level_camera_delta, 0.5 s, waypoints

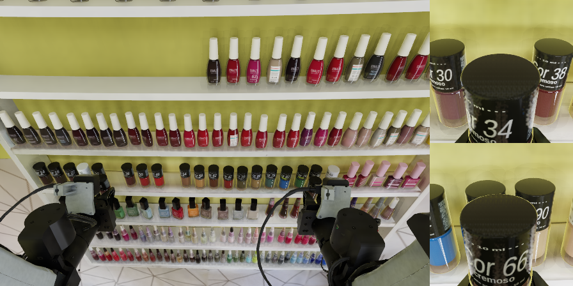R 222 463 366, 3 17 98, 100 0 -3, 28. L -269 456 375, 2 17 98, 100 0 -2, 28. Camera 505, -1 63 77, 100 1 0

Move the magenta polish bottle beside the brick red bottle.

R500500500500500500490 L499505534500500500489
